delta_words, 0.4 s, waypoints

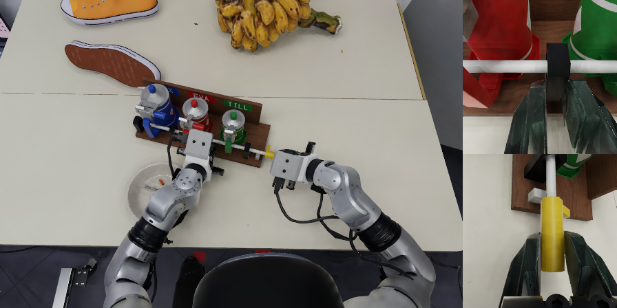R 112 630 262, -52 66 54, 23 -50 84, 18. L -53 649 301, 22 52 83, 97 0 -26, 12. Camera 678, 0 92 39, 100 0 0

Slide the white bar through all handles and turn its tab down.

R left 14 away 3 tipaway 0 close 4 L right 0 tipaway 0 close 12
